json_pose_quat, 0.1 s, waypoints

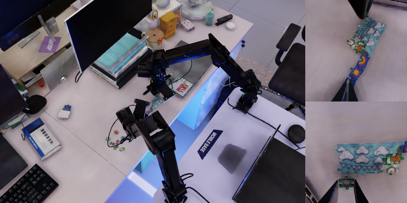R 370 -56 24, 0 0 -100, 21 98 0, 19. L 348 78 13, 26 -73 -63, -94 -34 0, 0. Camera -120 610 1219, 33 -43 -84, -79 -61 0
{"right": {"position": [0.370, -0.056, 0.024], "rotation": [0.002, 0.106, 0.994, -0.002], "gripper": 0.019}, "left": {"position": [0.348, 0.078, 0.013], "rotation": [0.247, 0.740, -0.520, 0.349], "gripper": 0.000}}

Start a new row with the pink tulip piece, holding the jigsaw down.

{"right": {"position": [0.372, -0.054, 0.019], "rotation": [0.002, 0.103, 0.995, -0.002], "gripper": 0.016}, "left": {"rotation": [0.247, 0.741, -0.522, 0.343]}}
